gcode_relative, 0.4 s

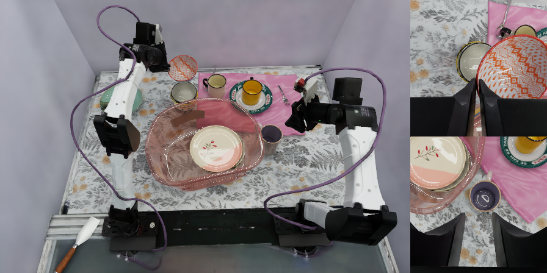R 270 -247 282, 57 58 -59, 71 -71 -1, 33. L 541 174 256, 68 -21 -70, -3 -96 27, 3. Camera -208 18 982, 51 1 -86, -1 -100 -2

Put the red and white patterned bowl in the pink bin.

T1 G91 G1 X0.0 Y0.0 Z0.0 A0.0 B0.0 C0.0 S34.1
T2 G91 G1 X-90.0 Y-16.1 Z6.7 A1.8 B2.0 C-23.9 S0.0
